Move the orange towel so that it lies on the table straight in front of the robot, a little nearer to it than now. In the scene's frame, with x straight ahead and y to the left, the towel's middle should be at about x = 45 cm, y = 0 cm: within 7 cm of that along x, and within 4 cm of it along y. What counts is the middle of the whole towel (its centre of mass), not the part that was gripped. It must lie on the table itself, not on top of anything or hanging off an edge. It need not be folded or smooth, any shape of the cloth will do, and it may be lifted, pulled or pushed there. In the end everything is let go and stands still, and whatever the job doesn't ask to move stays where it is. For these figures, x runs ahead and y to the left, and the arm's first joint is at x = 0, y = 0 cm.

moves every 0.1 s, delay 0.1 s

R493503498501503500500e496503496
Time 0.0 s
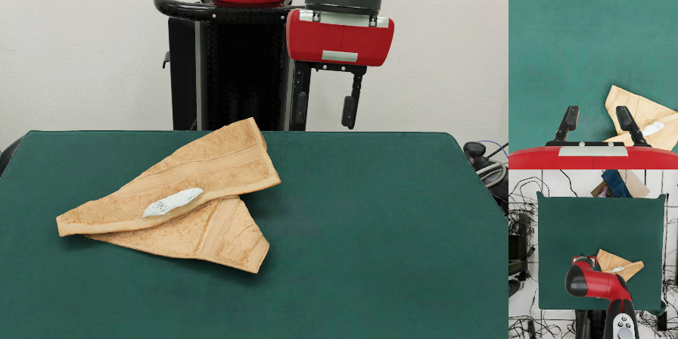C534 R522575383494595470600507504042e530424452

R474512492502510498500e486510484
R447523484504518496500e471520468
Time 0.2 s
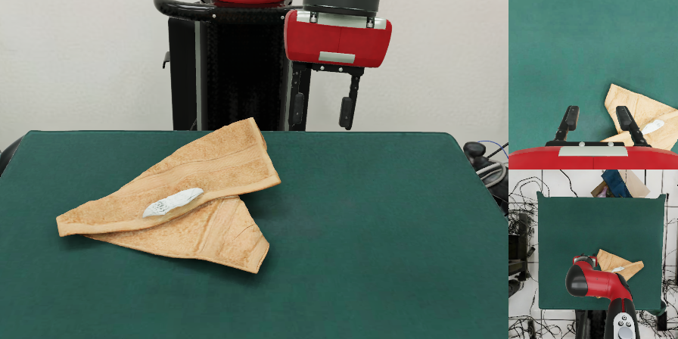C534 R520576382494596471600506501042e528425450

R419536485507527495500e455530457
R398545487508533495500e440539451
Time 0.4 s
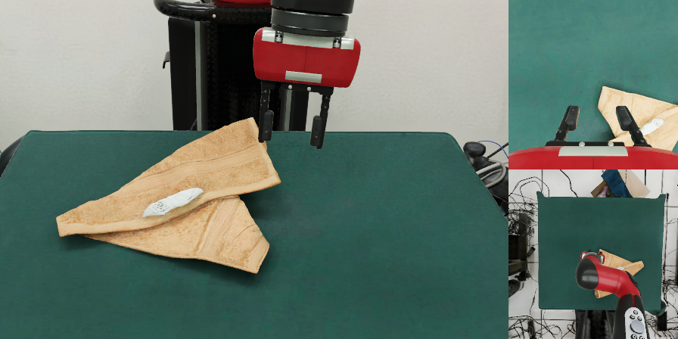C534 R509581379494597476599503486042e522429444

R386552494509537494500e429547452
R381556504509538493500e421552458
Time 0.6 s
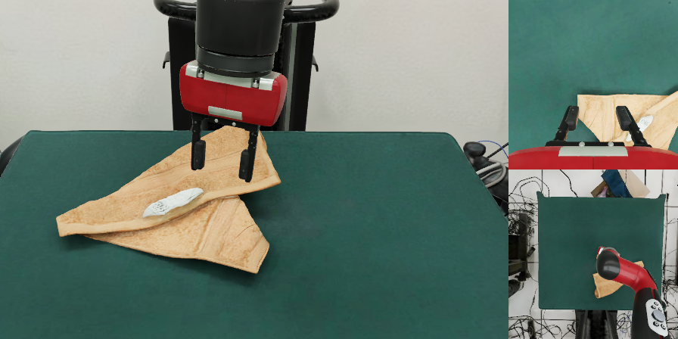C534 R489590376493598483593500463042e511437434

R383558515508537494500e418554466
R393555523507534494500e422552477
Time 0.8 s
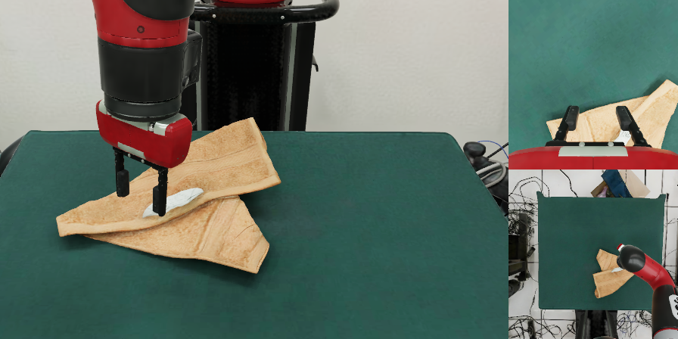C534 R467601377494599491579499439042e496447426

R411549527506528495500e432547486
R432539526505522496500e446537493
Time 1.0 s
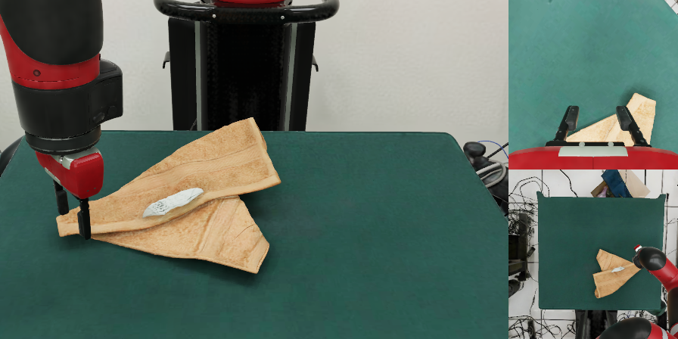C534 R447611381497600496564499423042e482457422

R459524518503513497500e466524497
R481510508501506499500e485510500
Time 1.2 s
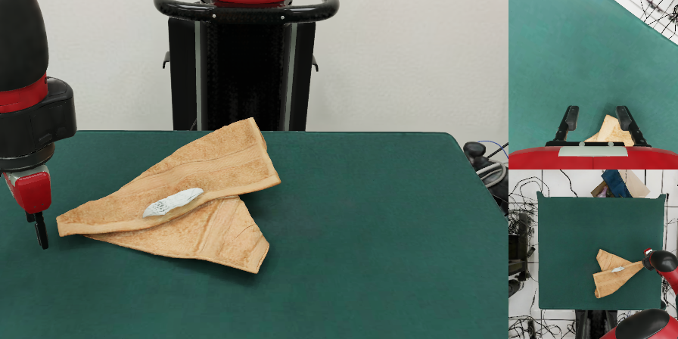C534 R436618386500600499553500415042e472463421

R495502502
hold
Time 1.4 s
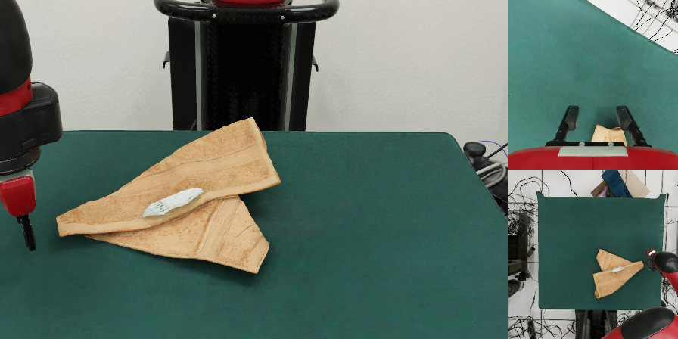C534 R433619387500600500550500413042e470465420

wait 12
R500506501
R500512501
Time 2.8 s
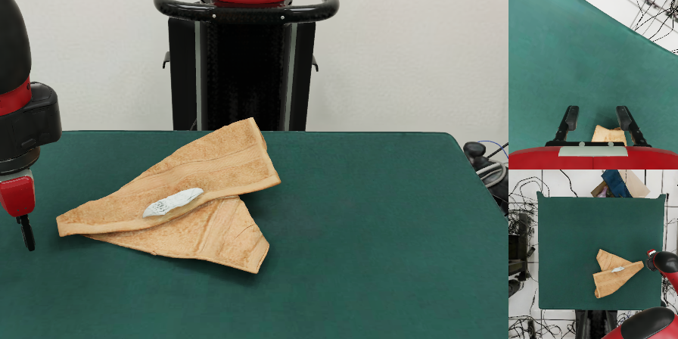C534 R433619387500600500550500413042e470466420

R501514501
R504514501
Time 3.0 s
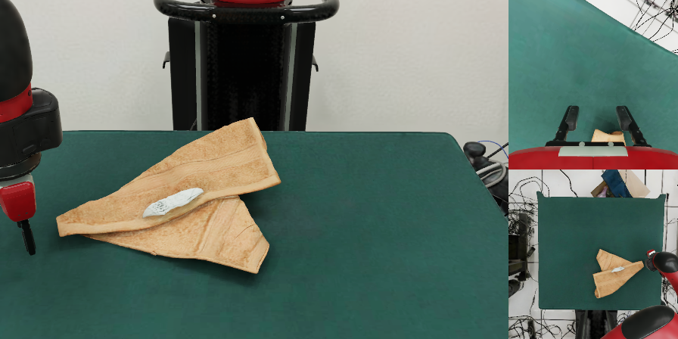C534 R433622387500600500550500413042e469467420

R505514501
R506512501
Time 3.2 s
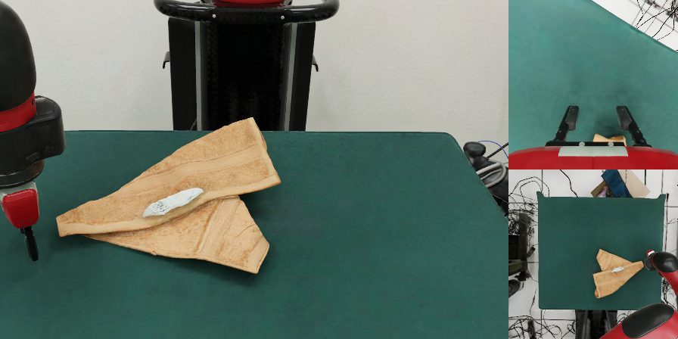C534 R433625387500600500550500413042e468469419

R509508502500502500500
R512505504500503500500
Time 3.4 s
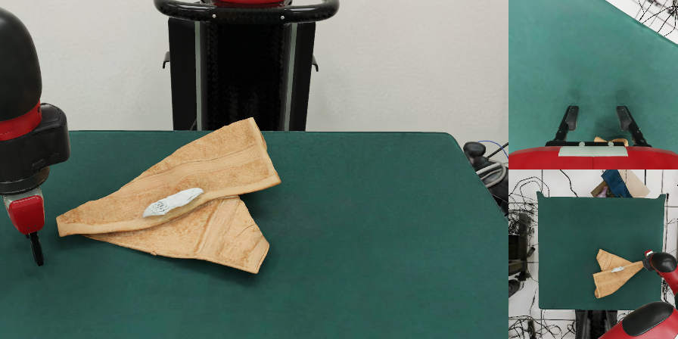C534 R434627388500600500549500413042e468470419

R515504505
R515502504500503499500
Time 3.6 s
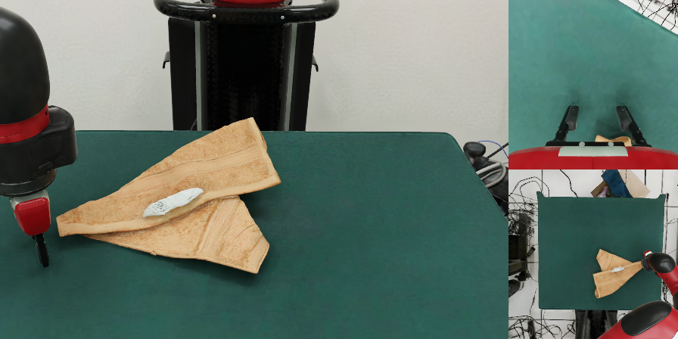C534 R436628389499600500548501412042e469471419

R516500503499504500500
R517499504499504500500
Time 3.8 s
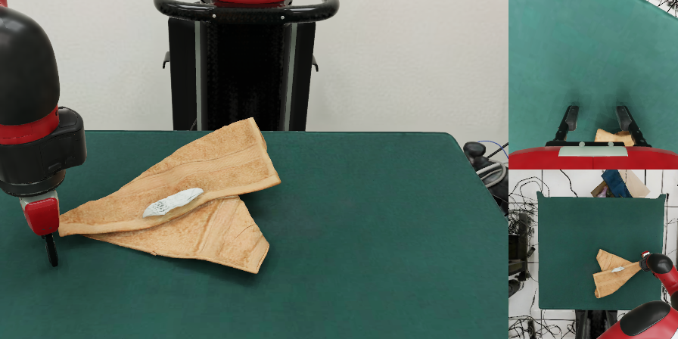C534 R438628390499600500545500411042e470470419

R518499505500504499500
R517499505500505499500
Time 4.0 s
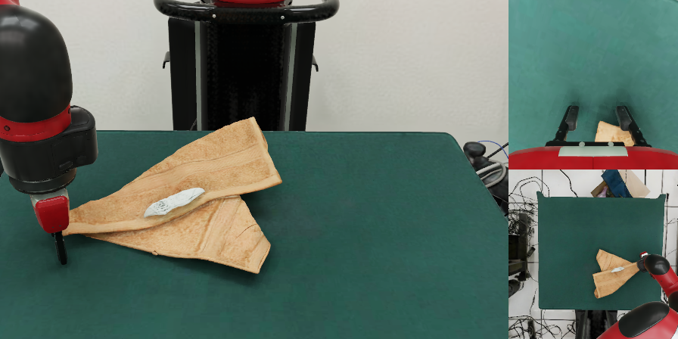C534 R441628391499600500542500409042e471469419

R513499503500503500500
R514499503500503500500
